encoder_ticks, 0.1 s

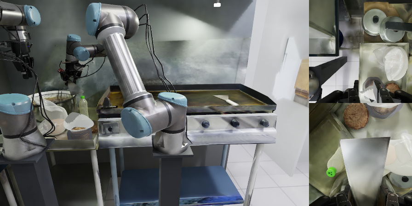R joints 126 -53 75 -132 -84 -12, 550 302 160, 21 29 -93, -77 64 3, 53. L joints 81 -123 123 -90 -90 81, 278 399 269, 0 0 -100, 100 0 0, 29. Camera -678 -193 465, 94 -6 -35, -6 -100 0
3486,1444,2900,551,1094,1910,53,2974,653,3444,1025,1025,2974,29

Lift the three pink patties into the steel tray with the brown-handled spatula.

3486,1426,2879,591,1094,1910,13,2974,653,3444,1025,1025,2974,30
